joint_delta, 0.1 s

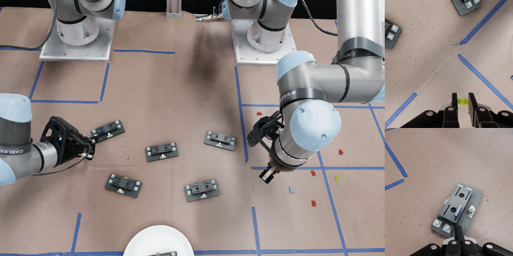R joints 80 -55 95 -87 -72 -162, 469 -239 20, -60 42 -68, 57 82 0, 0. L joints -89 -115 -92 -69 95 136, 599 274 112, -13 9 -99, -69 71 15, 16. Camera 871 14 798, -50 6 -86, 2 100 6

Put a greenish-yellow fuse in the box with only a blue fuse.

R500500500500500500501 L467540438597556524484
